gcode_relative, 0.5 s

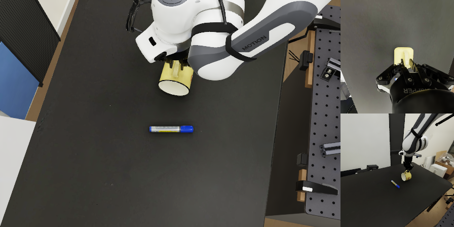R 562 -25 119, -3 -7 -100, -100 7 3, 28. Camera 511 386 989, 5 -30 -95, -99 -17 0

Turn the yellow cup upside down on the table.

G91 G1 X0.1 Y-4.8 Z-2.6 A20.9 B-1.3 C-0.2 S27.2
